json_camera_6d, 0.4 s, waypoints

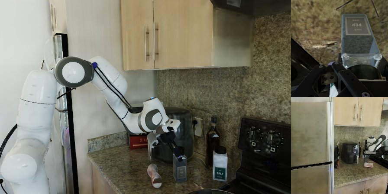R 173 317 963, 44 88 17, -13 -12 98, 58. Camera 568, -2 -99 -13
{"arm": {"position": [0.173, 0.317, 0.963], "rotation": [-0.888, 0.456, -0.058, -0.127, -0.122, 0.984], "gripper": 0.058}}

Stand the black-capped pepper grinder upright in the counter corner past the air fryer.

{"arm": {"position": [0.143, 0.225, 0.951], "rotation": [-0.888, 0.456, -0.056, -0.126, -0.125, 0.984], "gripper": 0.018}}
